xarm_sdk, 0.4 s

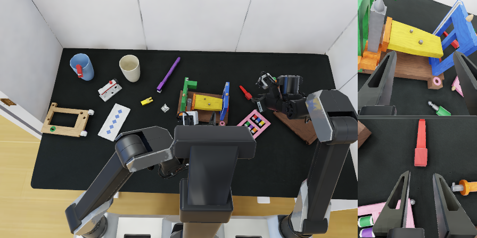R 450 -254 53, 55 35 -76, 52 -85 -1, 30. L 343 -35 126, 92 -26 -30, -13 -91 39, 69. Camera -30 40 968, 39 1 -92, 1 -100 -1
right.set_servo_cartesian([449.8, -253.5, 52.6, -179.3, -40.5, 31.1])
right.set_gripper_position(272)
left.set_servo_cartesian([342.6, -35.4, 125.5, 127.2, -60.6, 40.8])
left.set_gripper_position(621)

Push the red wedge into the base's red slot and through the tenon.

right.set_servo_cartesian([460.8, -246.6, 42.6, -180.1, -40.8, 31.1])
right.set_gripper_position(275)
left.set_servo_cartesian([342.6, -35.4, 125.6, 127.2, -60.6, 40.8])
left.set_gripper_position(625)
